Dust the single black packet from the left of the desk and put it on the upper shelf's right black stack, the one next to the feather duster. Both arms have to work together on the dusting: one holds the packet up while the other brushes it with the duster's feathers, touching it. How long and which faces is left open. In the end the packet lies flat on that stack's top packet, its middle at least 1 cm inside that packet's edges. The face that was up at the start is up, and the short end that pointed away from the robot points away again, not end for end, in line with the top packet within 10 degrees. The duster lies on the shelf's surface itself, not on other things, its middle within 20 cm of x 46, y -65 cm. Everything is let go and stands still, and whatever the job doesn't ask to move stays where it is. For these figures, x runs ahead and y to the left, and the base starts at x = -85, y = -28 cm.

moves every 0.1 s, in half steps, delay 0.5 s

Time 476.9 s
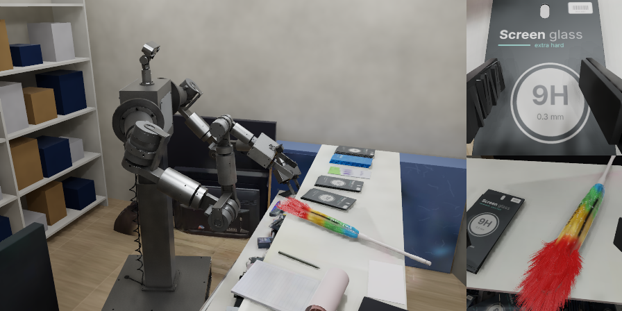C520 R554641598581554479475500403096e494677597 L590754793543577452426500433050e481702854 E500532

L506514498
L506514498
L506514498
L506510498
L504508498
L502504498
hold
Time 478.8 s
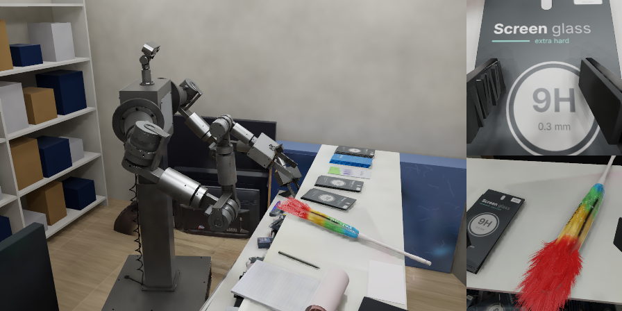C520 R554641598581554479475500403096e494677597 L591758792543577452425500433050e482702853 E500532

hold
L498502502
L496502502
L494502502
L494502502
L494502502
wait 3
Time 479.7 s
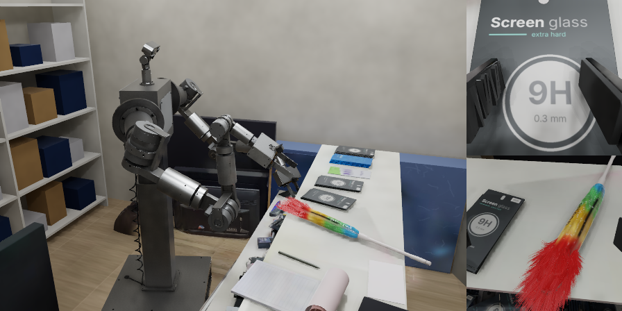C520 R554641598581554479475500403096e494677597 L590759792543577452426500433050e481702854 E500532

hold
L498502500
L496502500
L490502504500496500500
L484502505
L482502505500494500500
L480502507500492500500
L478502505500494500500
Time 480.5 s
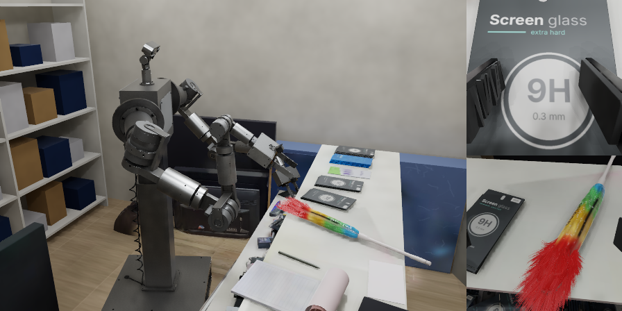C520 R554641598581554479475500403096e494677597 L589759793543576452426500433050e479704854 E500532

L480502505500494500500
L486502505
L490502502500498500500
L496500500
hold
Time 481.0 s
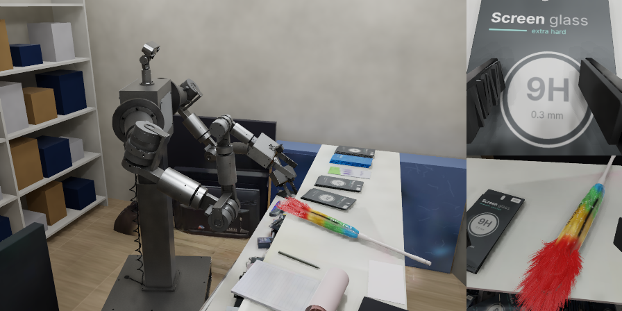C520 R554641598581554479475500403096e494677597 L585759794546576455430500429050e474707856 E500532

hold
hold
L496502500
L494502502500498500500
L488502504500494500500
